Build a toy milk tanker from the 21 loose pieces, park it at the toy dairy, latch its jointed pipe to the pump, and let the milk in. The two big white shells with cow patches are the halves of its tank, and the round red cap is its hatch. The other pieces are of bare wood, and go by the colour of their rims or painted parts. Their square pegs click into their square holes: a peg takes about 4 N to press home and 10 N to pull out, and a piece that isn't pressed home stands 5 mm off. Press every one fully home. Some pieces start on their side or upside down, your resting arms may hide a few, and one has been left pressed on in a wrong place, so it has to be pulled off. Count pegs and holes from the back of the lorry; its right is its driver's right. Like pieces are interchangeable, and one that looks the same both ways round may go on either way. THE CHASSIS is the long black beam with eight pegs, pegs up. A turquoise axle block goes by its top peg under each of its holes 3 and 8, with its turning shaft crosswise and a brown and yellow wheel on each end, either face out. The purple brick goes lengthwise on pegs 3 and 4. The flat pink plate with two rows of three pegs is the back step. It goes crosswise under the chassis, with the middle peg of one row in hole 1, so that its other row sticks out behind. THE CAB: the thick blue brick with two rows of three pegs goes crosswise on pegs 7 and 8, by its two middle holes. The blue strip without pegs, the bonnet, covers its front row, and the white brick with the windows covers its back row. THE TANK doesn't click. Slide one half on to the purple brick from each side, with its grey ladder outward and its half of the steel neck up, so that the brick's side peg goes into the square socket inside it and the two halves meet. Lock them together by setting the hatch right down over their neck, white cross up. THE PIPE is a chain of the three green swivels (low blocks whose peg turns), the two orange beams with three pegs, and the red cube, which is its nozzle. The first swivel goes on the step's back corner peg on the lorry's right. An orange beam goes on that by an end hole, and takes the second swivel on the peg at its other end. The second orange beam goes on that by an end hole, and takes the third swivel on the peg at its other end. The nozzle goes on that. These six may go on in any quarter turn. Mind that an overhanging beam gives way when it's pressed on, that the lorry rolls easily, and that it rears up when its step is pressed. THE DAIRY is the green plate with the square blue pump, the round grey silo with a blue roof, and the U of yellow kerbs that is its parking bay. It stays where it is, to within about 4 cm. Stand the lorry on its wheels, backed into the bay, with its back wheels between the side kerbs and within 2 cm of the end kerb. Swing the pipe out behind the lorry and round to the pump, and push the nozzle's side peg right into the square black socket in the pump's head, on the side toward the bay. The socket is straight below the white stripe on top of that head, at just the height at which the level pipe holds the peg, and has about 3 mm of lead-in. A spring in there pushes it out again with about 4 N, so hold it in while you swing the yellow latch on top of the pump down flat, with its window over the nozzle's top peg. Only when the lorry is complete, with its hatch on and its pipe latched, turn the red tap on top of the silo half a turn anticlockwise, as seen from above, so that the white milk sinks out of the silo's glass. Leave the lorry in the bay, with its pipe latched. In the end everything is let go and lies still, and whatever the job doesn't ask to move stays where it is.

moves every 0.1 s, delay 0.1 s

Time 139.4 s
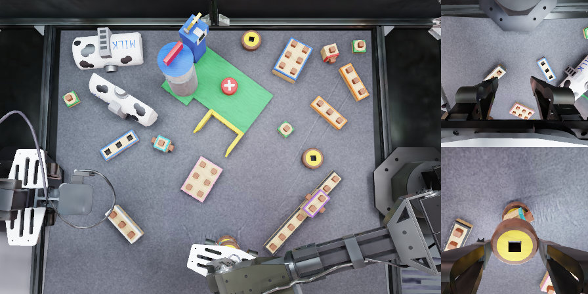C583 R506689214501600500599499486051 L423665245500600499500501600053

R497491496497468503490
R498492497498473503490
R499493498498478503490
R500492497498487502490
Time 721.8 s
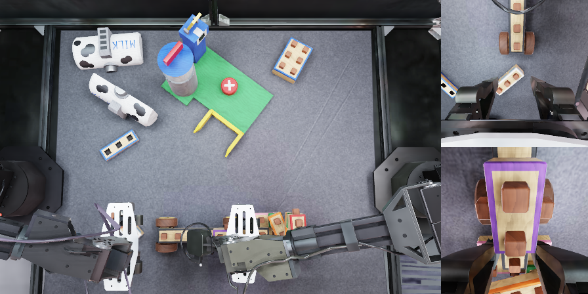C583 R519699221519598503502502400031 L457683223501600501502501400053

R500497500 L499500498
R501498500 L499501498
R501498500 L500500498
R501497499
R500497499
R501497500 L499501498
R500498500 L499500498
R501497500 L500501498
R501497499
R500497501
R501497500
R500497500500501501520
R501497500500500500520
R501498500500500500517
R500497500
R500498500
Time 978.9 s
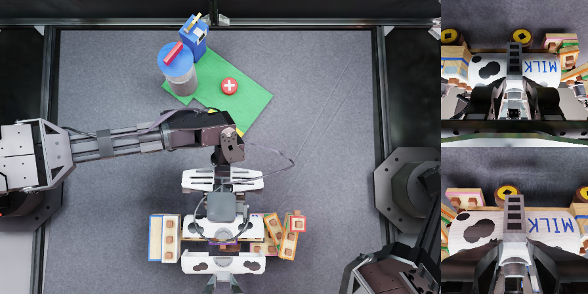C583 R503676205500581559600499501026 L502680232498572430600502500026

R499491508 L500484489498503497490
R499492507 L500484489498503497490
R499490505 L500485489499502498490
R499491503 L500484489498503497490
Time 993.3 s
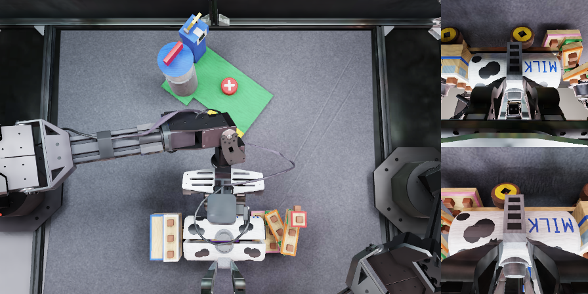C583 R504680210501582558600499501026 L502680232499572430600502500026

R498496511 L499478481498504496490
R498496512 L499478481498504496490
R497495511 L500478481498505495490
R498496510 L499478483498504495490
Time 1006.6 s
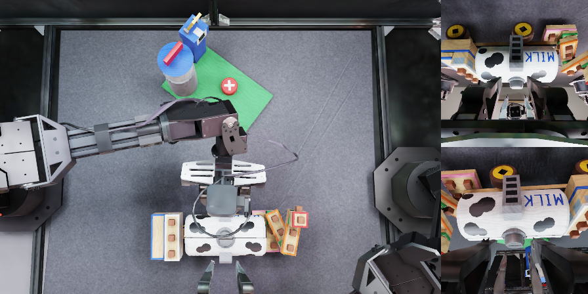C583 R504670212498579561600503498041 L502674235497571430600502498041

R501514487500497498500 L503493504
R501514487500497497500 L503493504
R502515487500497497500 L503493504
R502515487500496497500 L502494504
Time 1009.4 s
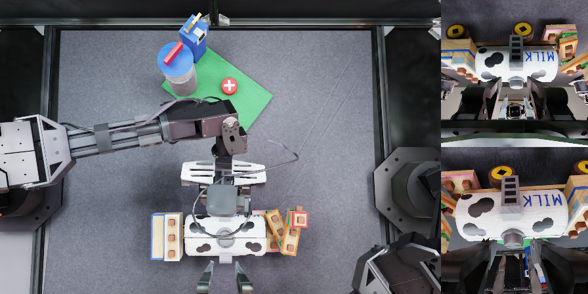C583 R504670212498579561600504498041 L502673235497572430600502497041

R502515488500497497500 L502494503
R502515487500497497500 L502493504
R502515487500497497500 L503493504
R501515488500497497500 L502494504
R502514487500496498500 L502493503
R501515487500496498500 L503493504
R502515488500497497500 L503493504
R502514487500497497500 L503494503
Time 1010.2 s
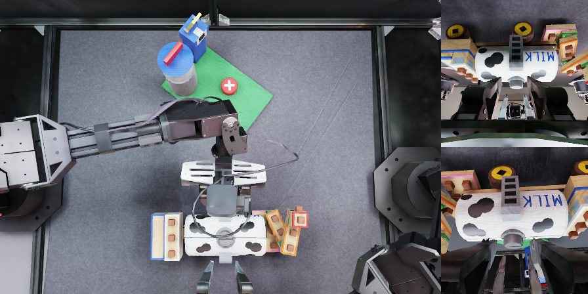C583 R504670212498579561600504499041 L502673235497572430600502497041

R502513488500497497500 L502493503
R502514488500497497500 L502494505
R502515487500497497500 L503493504
R501514487500497498500 L502481503
R501514487500496498500 L502469504
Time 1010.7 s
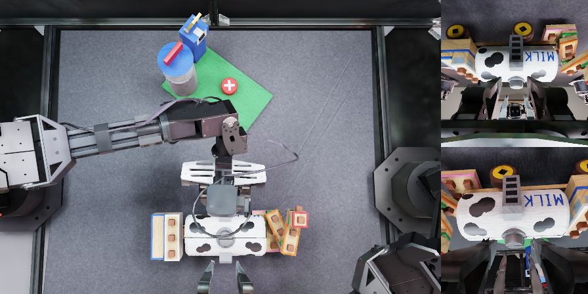C583 R504670212499579562600503498041 L502673235497571430600502498041

R501514487500496498500 L494459503502495501500
R501515488500497497500 L486455503505492504500
R502501487500497497500 L464462504512483511510
R502489487500497497500 L444473503517475519510
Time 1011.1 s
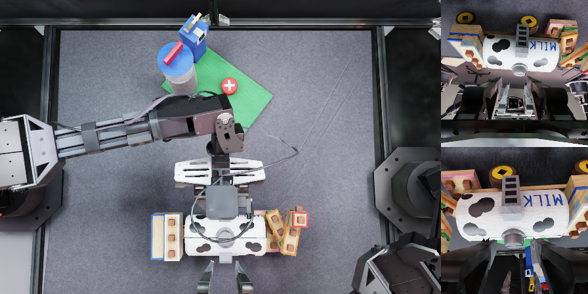C583 R504669212499579562600503498041 L496662237497576435599512510045

R508470489500497498507 L430486504520470522509
R514456491500497498507 L426493503521468522500
R514457505497510506509 L425497506521467519500
R513458518495524515506 L425499508521466516500
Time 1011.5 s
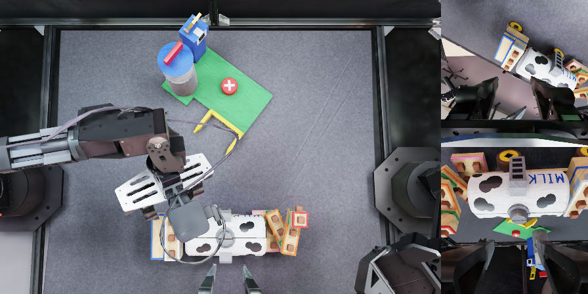C583 R508654213500579562600504494049 L471658237494589454579532552053

R504476532494538521500 L426503511521464513500
R497491542493546524500 L427505512521464510500
R493501544494549524500 L428508514521464506500
R493504541494549523500 L429510516521464504500
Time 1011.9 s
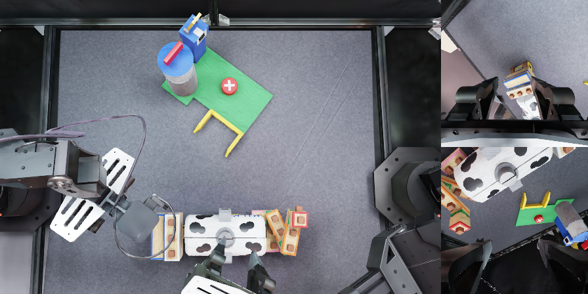C583 R509646226507583555580528447052 L448658239496596474545525586053

R494506540495549522500 L437511515518467502500
R495508540496549521500 L444513515516471501500
R495509541497550520500 L463518511511481501500
R494509540498550520500 L480522508507490501500
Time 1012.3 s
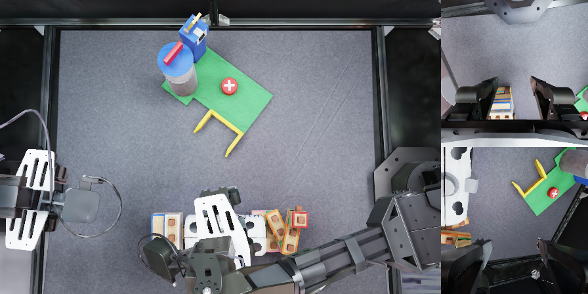C583 R507645246515589542510541409052 L424661243501600495504505600053

R494510541498551519500 L494517506504495502500
R495511541498552518500 L499510504502498502500
R495510541498552517500 L502506502
R495513541498552515500 L502505502
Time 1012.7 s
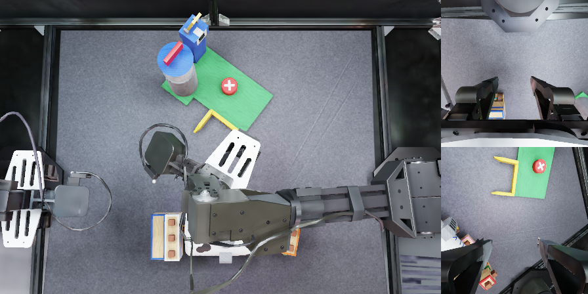C583 R506645264517594530440534428052 L422664244501600498501502600053

R495513541498553514500 L502505502
R495512542498553515500 L503504502
R495510541498553515500 L503504502
R495511541498554513500 L502504502
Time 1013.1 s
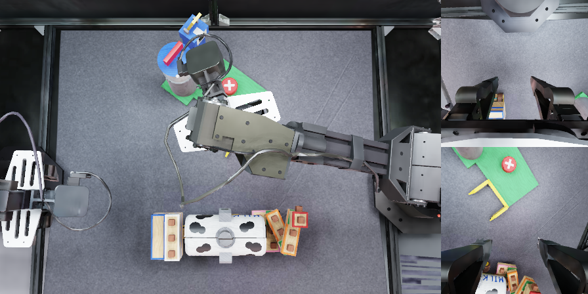C583 R507646281516597517402518488052 L422665244501600498501502600053

R495511542498554512500 L502504502
R495512542497554511500 L502504502
R494514543496554510500 L503504502
R495517544495554509500 L503503502
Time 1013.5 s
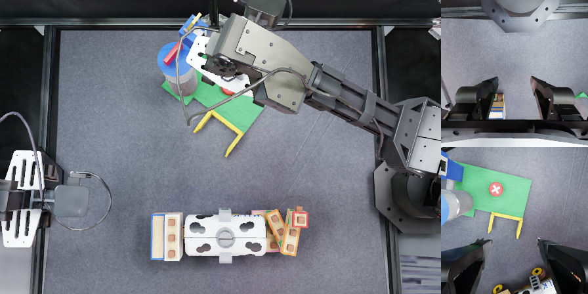C583 R509645298509599506418504557052 L422665244501600498501502600053

R493537539496546508500 L502504502
R491555534496538506500 L503504502
R489575518496521503500 L502504502
R489580506498507502500 L502504502
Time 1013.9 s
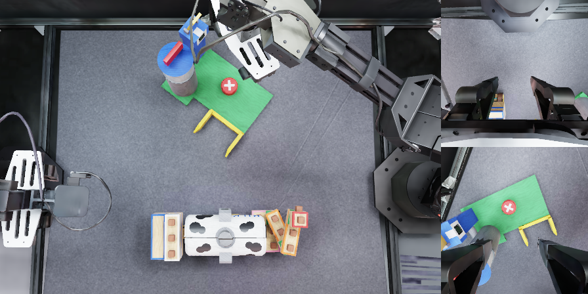C583 R509658312502600501457500590052 L422665244501600498501502600053

R488582499 L502504502
R489582497 L502504502
R491570495 L503504502
R493563494497498499500 L502504502
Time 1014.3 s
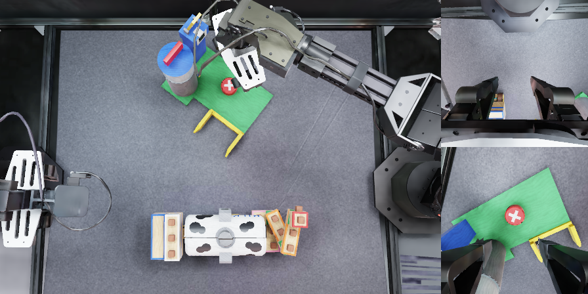C583 R507681314499600502458498591052 L422665244501600498501502600053

R496555492497498497500 L503503502
R496549492497499498500 L503503501
R496535492497499498500 L502504502
R496525493497498498500 L502504502
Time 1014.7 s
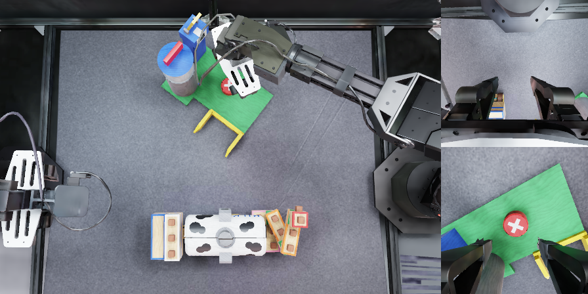C583 R507691314500600502458498591052 L422665244501600498501502600053

R497521492497498498500 L502504502
R496519492498498499500 L503503502
R496518492498498499500 L503504502
R497517491497499498500 L503504501
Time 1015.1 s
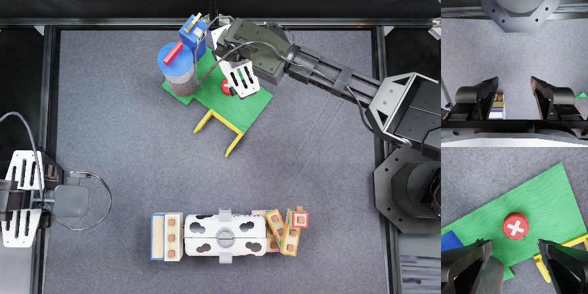C583 R507693314500600501458499591052 L422665244501600498501502600053

R496516492498499498500 L503503502
R496516492498498498500 L502504502
R496516492498498499500 L503504502
R495516492 L502504501
R496516492497498498500 L503504502
R496515492497499499500 L502504502
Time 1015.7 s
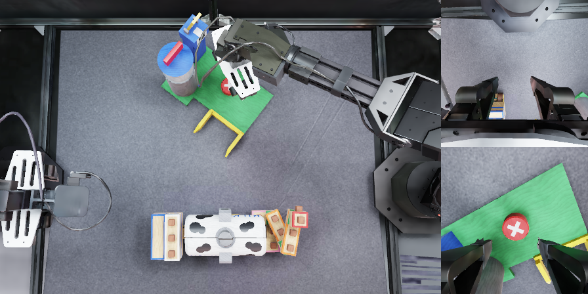C583 R507693314500600502458499591052 L422665244501600498501502600053

R496516492497499499500 L502504502
R495514494 L502504502
R495515493 L502504502
R494515493 L502504502
R494515492 L502504502
R496516493498498498500 L502504502
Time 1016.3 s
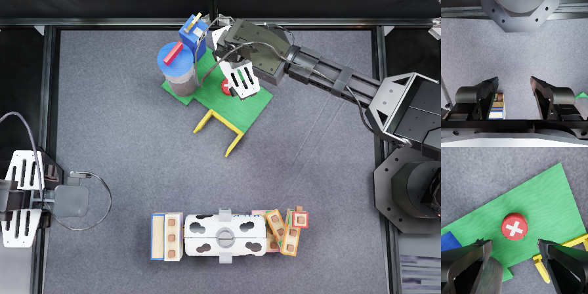C583 R507694313501600500458500591052 L422665244501600498501502600053

R495511495 L503503502
R497507496 L502504502
R497505497 L502504502
R497505498 L502504502
